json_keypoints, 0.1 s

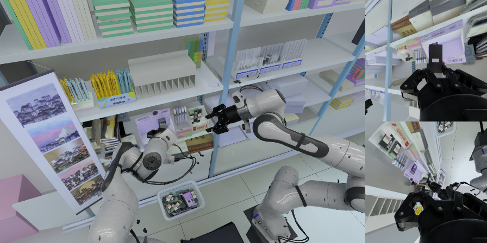R 328 -95 270, 43 68 -60, -90 40 -19, 72. L 444 89 182, 80 -37 -47, 45 89 7, 44. Camera -306 287 1011, 66 -27 -70, -38 -93 0
{"right": {"points": [277.0, -176.2, 341.6, 369.5, -113.4, 278.4, 287.2, -76.7, 261.1]}, "left": {"points": [347.9, 133.6, 238.2, 458.7, 117.7, 184.6, 430.0, 61.0, 180.0]}}

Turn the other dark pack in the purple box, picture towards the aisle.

{"right": {"points": [269.5, -180.8, 362.2, 352.5, -104.8, 300.3, 265.9, -79.6, 283.1]}, "left": {"points": [321.8, 136.0, 252.5, 414.3, 77.1, 202.2, 399.0, 59.4, 200.3]}}
